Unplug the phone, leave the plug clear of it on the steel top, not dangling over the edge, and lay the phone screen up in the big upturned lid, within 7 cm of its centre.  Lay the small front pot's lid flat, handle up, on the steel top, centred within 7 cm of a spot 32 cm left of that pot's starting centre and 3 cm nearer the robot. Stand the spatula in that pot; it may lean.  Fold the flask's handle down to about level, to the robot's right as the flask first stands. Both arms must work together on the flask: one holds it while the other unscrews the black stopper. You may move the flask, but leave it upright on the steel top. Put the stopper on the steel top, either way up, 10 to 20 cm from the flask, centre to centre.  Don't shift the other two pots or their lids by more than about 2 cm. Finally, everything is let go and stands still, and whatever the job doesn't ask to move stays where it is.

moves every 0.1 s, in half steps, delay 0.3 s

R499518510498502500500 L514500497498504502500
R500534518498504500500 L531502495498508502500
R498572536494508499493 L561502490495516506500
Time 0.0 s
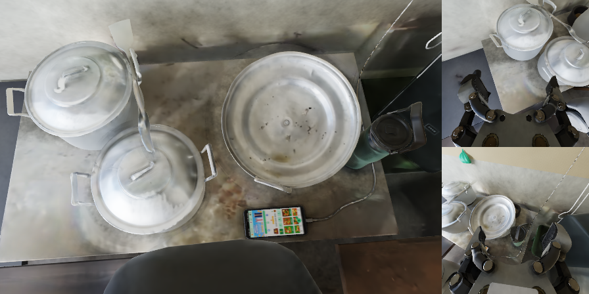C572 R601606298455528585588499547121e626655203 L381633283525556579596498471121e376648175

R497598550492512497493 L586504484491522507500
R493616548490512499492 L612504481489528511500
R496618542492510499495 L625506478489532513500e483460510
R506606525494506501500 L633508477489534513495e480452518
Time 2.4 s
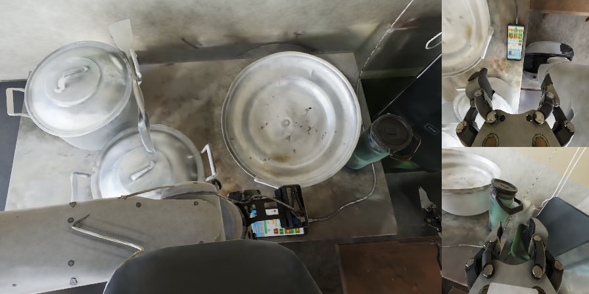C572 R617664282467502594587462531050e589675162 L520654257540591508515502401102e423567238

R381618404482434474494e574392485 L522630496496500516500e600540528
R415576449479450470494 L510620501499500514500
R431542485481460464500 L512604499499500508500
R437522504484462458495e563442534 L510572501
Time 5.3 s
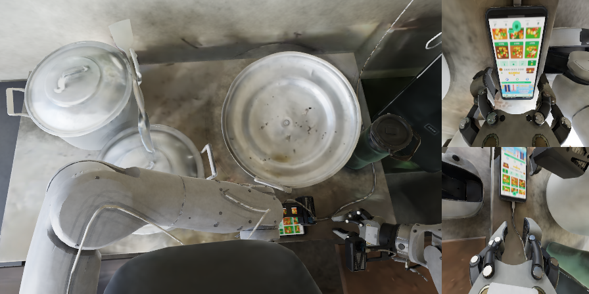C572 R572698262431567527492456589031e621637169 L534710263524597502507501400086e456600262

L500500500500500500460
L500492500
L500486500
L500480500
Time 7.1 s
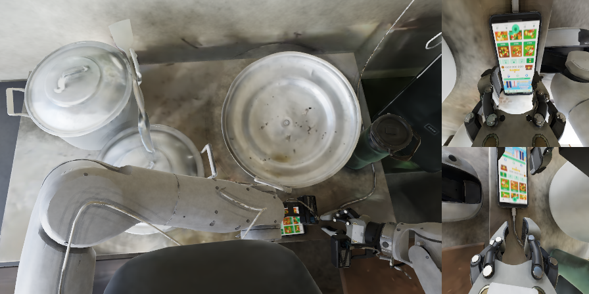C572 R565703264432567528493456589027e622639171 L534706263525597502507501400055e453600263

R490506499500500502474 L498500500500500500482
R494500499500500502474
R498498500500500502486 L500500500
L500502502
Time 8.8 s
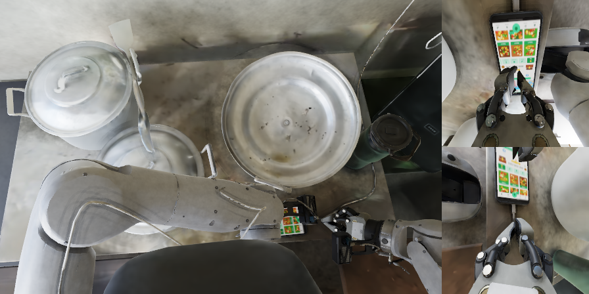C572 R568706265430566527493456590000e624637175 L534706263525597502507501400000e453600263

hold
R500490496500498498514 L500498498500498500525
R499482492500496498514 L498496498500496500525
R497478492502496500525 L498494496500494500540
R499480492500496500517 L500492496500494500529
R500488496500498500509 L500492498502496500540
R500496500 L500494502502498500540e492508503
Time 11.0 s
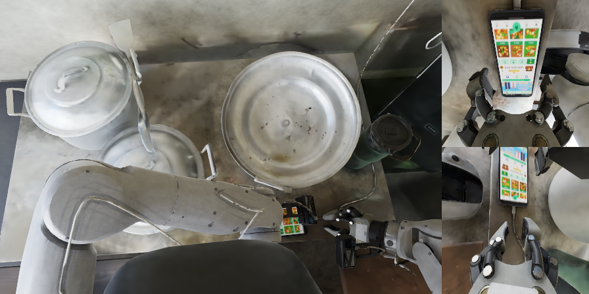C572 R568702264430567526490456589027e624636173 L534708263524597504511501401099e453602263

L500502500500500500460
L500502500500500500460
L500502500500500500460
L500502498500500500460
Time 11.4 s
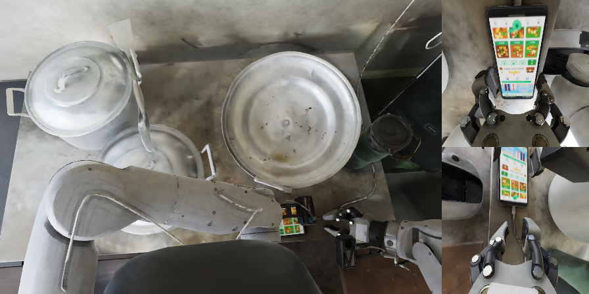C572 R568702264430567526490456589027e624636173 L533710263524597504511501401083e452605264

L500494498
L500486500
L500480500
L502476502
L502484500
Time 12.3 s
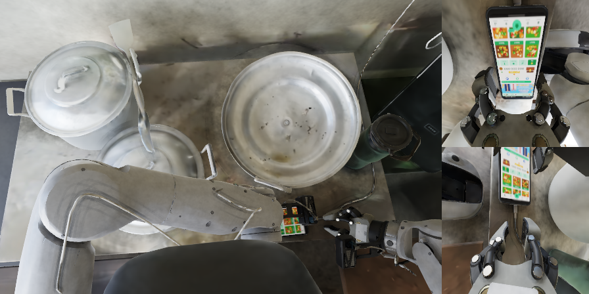C572 R568702264430567526490456589027e624636173 L533707262524597504511501401083e451603264

L502496500
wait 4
R494502501
R488506501
R480510502
R474514503
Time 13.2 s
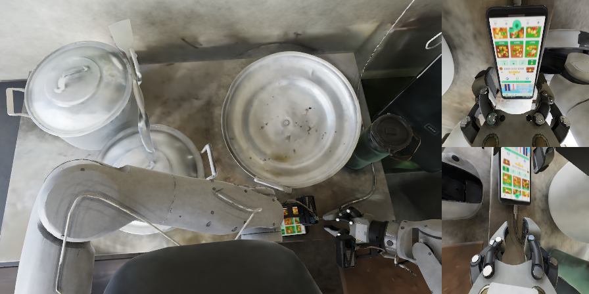C572 R568702264430567526490456589027e624636173 L533706262524597504511501401083e451603264

R471514505
R475514506500498500500
R483510504
R489506505
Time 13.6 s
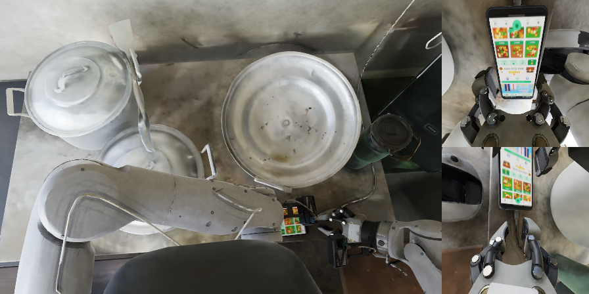C572 R564704264430567526491456589027e624637174 L533706262524597504511501401083e451603264

R494502503500498500473
R498500502500498500473
R500500502500500500485 L498502500500500500460
L498502500500500500460
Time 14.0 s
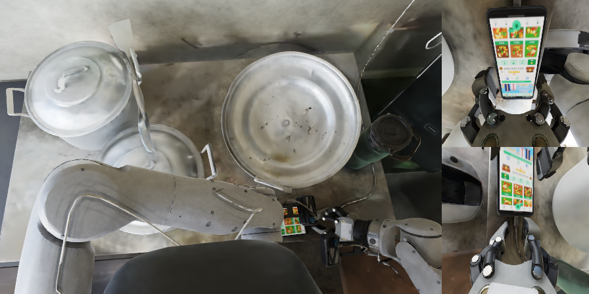C572 R561706264430567525490456589021e625637177 L534706262524597504511501401075e451603264

L500502500500500500462
L500502500500500500478
hold
hold
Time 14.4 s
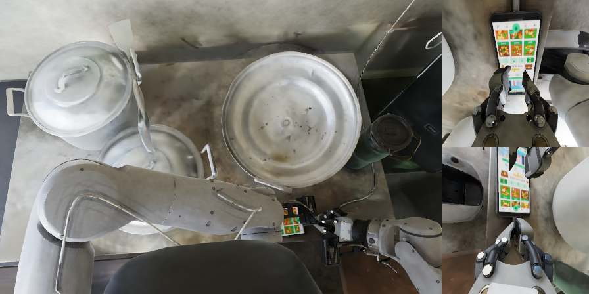C572 R560706264430567525489456589000e626637177 L534706262524597504511501401013e451602264

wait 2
R506500501
R512500501
R524500502
R534500503
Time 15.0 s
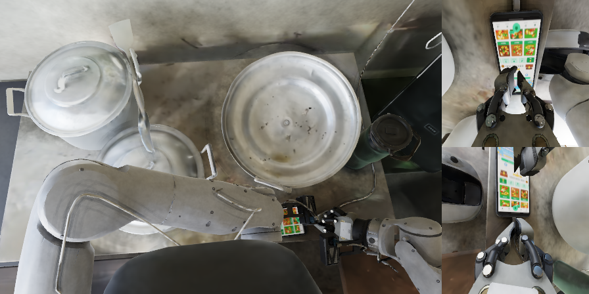C572 R560706265430567525490456589000e626637177 L534706262524597504511501401000e451602264

R534500503
R528502503
R516502500
R506500499
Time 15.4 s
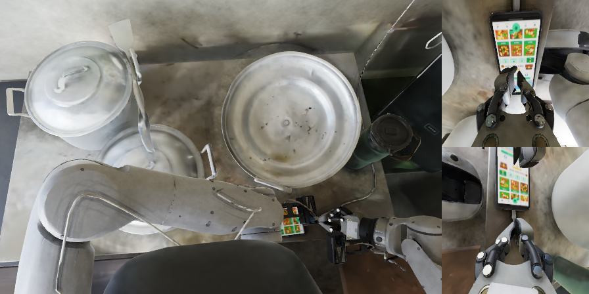C572 R565706265430567525489456589000e626637177 L534706262524597504511501401000e451603264

hold
hold
hold
R502494498500500500514 L500498500500498500525
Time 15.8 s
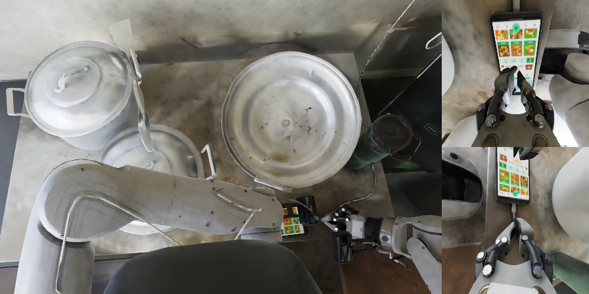C572 R568706266430567525490456589000e626637177 L534706262524597504511501401000e451603264

R502488500500500500512 L498496500500498500525
R504486500500500500521 L498496498498498500540
R504484500500500500513 L500494498498496500529
R502490500500500500508 L500494500500496500540
R500496500 L500496500500498500540
L500498500500500500540
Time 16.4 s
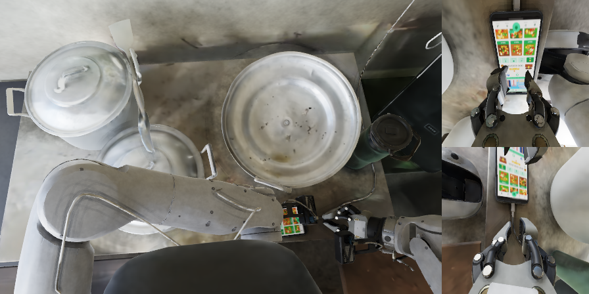C572 R569704266430567525489456589019e625636176 L533706262524597504512501401038e451603264

L500498500500500500525
L500498500500500500512
hold
hold
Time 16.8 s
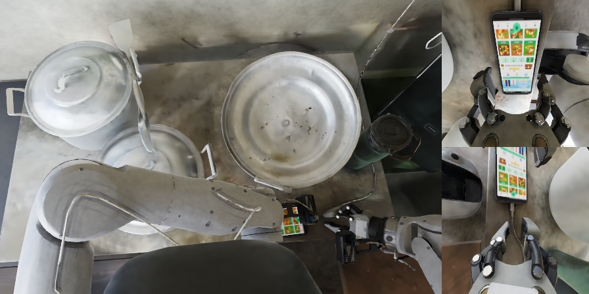C572 R569703266430567525489456589023e625636176 L533706262524597504513501401092e451602264

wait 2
L500504500
L500508500
L500516500
L500524500
L498522498
L498518498
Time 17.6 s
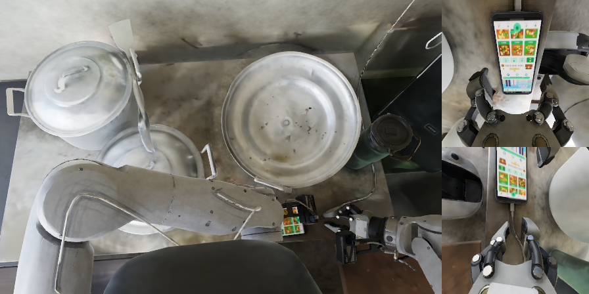C572 R569703266430567525489456589023e625636176 L533706262524597504513501401099e451603264

L500510500500500500460
L500506500500500500460
L502504500500500500460
L500504500500500500460
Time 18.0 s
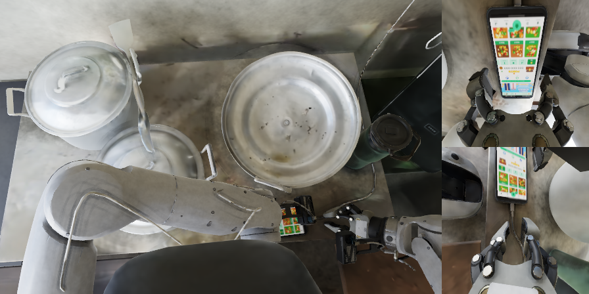C572 R569703266430567525489456589023e625636176 L533709262524597504513501401093e452604264

L500504500500500500460
L500504500500500500460
R498500498496502502500 L500504500500504500490
R496500496490504503500 L500504502500508500490
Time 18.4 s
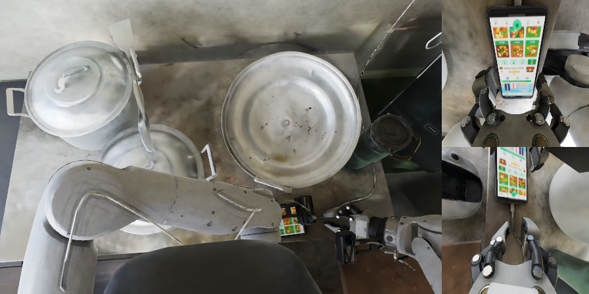C572 R569703266430567525489456589023e625636176 L533709262524597504513501401082e452605264

R495502493480510504500 L498504504500514500490
R491504489471514507500 L497504508500520500490
R489504487469514509500 L495504512500520502490
R489504487465514509500e515470530 L495504514502520502490
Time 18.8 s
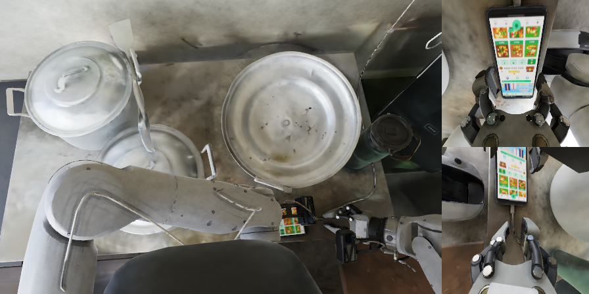C572 R568703265429567523493461592023e625636176 L534709262525597503509501400081e452605264

R491506485465514507500 L495504510502516502490
R492508481467512507500 L495506508502510502490e496510504
R493506485475508506500 L495506506e494510503
R497506490484504502500 L496506504
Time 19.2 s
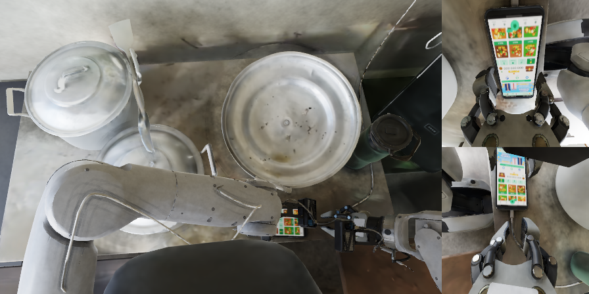C572 R566703263427566516506484598023e627634180 L534709264525597499494500400081e452604264

R499504494492502501500 L495506506
R500504496 L495506506
L494506503
L494506503
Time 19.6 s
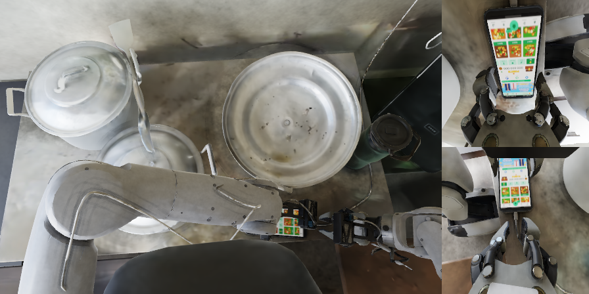C572 R565704261425565510512498599023e629629184 L534709264525597498490501401080e452605264

L496506504
L496506504
L494506503
L494506503
L496506504
L496506504
L494506503
L494506503
L496506504
L496506504500498500525
L494506503500498500525
L494504503500498500520
L498502504500500500505
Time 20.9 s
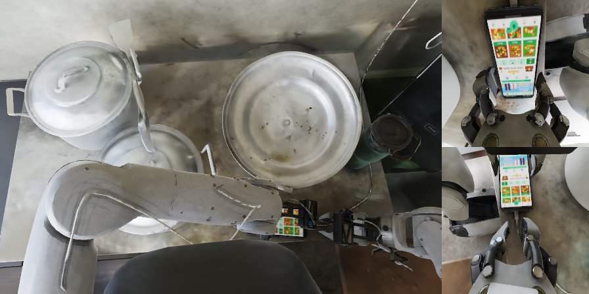C572 R565704260425566510512500599023e629629185 L534709264525597498490501401081e452605264

hold
hold
hold
R498500500506500499500 L506498503500498496500
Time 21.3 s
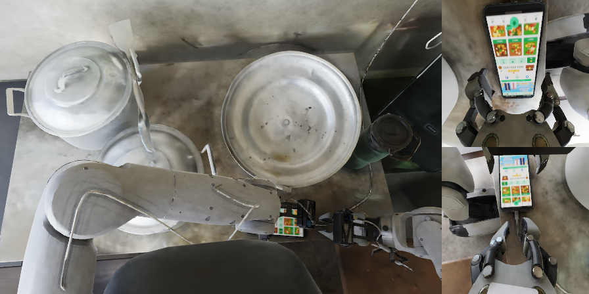C572 R565704260425566510512500599023e629629185 L533710264525597498490501400103e451605265

R496500500510498497500 L512496501499498490500
R490498501522498496500 L518494498498496482500
R488498501530496497500e477536446 L525492494498494476500
R486496497532496497500e472538439 L521492492498496480500
R485492505536498498500 L515494489497498486500
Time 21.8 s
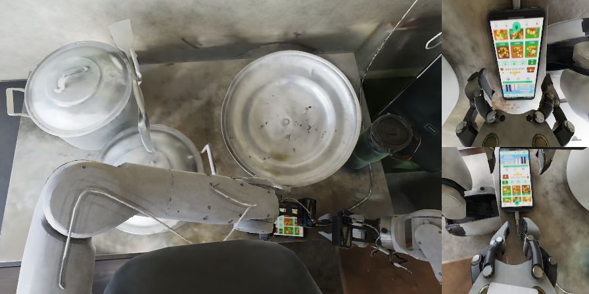C572 R564705260427567513511493599023e628630182 L535709265530595498492501400103e450606265

R486496501534496497500 L509496493499500492500
R486498499530496497500 L503498492e508484497
R488502499520498498500 L503498494e513480495
R490504497512500499500e482522476
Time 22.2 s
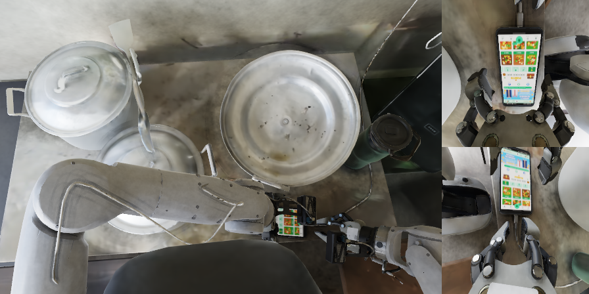C572 R562705260428565526507469595023e624635172 L539708265542591499495501400103e445608266

R492506501e485526485 L500498496
R491502507 L500498496
R495504506 L502498496
R498504504
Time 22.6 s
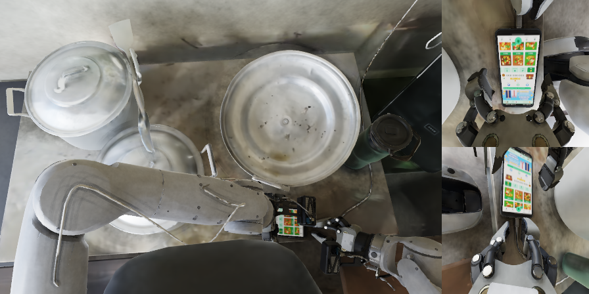C572 R560706260429562533504457590023e621636168 L539708264543590499495501400103e446606265

hold
hold
hold
hold
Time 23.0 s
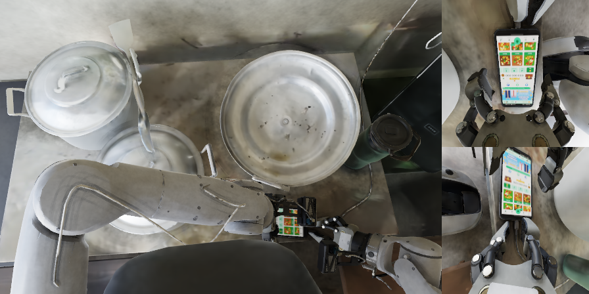C572 R559707260429562534505456590023e620638167 L539708264543590499495501400103e446606265

R500500502500500500494
R500502502500500500494
R500504502500500500493
R500504504
R500504502
R502504502
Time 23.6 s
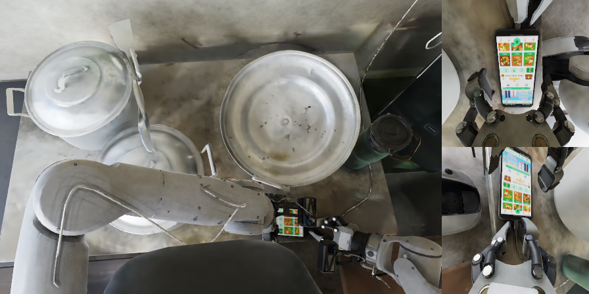C572 R559707261429562534505456590018e621638168 L539708264543590499494501400103e447606265

R502504500
R502504500
R502504498500500500485
R502504498500500500485e496508496
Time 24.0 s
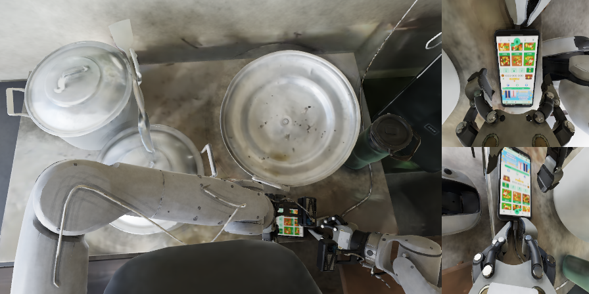C572 R559707261429561534505456590015e621639168 L539708264543590499494501400103e447606265

R500502498498500500494
R500502498498500500494
R500502498500500500494
hold
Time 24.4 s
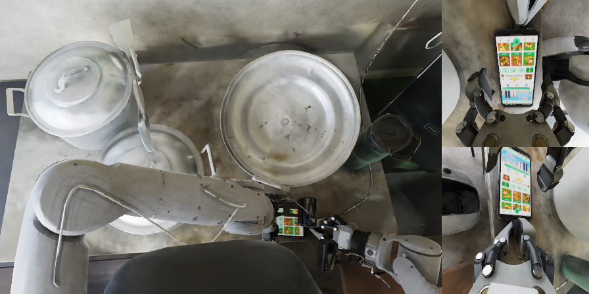C572 R559708262429561534505456589007e621639168 L539708264543590499494501400103e447606265

hold
hold
hold
hold
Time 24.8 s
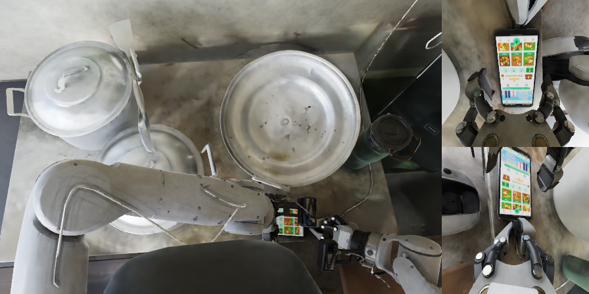C572 R559708262429561534505456589007e621639168 L539708264543590499494501400103e447606265

R500500498498500498494
R500496498498500496494
R500490498499500494494
R498482502501500490494
R496476504503500490494
R494472503501500488494
R494470503501500488494
